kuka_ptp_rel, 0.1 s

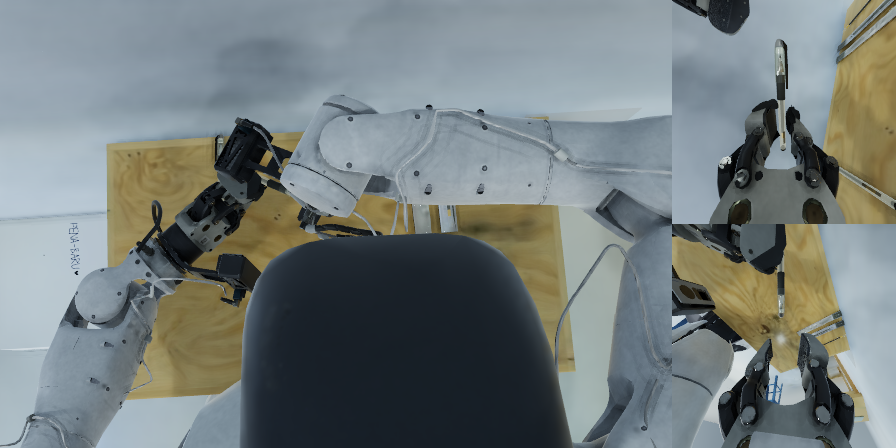R joints -3 -72 1 -103 -13 26 86, 330 18 232, 5 9 -99, 86 -51 0, 36. L joints 95 -65 -70 -84 139 17 43, 368 109 150, 61 -79 5, -25 -26 -93, 10. Camera 132 13 1259, 15 -1 -99, -7 -100 0

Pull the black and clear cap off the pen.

R: PTP_REL {A1 -0.38, A2 -1.66, A3 -0.79, A4 2.34, A5 0.16, A6 -0.38, A7 -1.34}
R: GRIP(30.4)
L: PTP_REL {A1 0.04, A2 0.00, A3 -0.02, A4 -0.06, A5 -0.12, A6 -0.10, A7 -0.03}
L: GRIP(0.0)
